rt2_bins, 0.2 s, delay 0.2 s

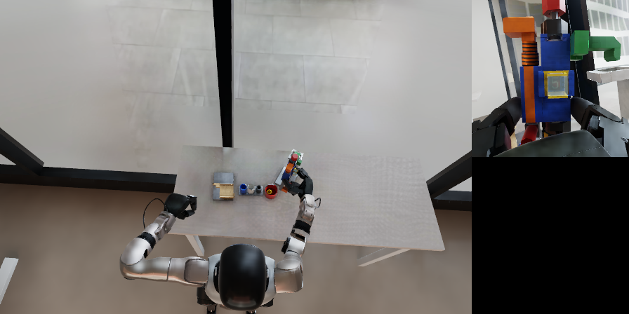R 417 -177 189, 47 84 25, 88 -44 -16, 52, tips -14 48 130, -15 109 127, -47 42 59. L 248 201 167, 7 -44 -89, 88 -39 26, 0, tips 3 81 120, 4 86 125, 45 42 56. Camera -99 14 1254, 48 3 -88, 6 -100 1

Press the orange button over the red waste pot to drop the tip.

0 128 128 128 128 128 128 158 128 128 128 128 128 128 128 128 128 127 132 126 127 130 130 255 128 128 128 128 128 128 128 128 128
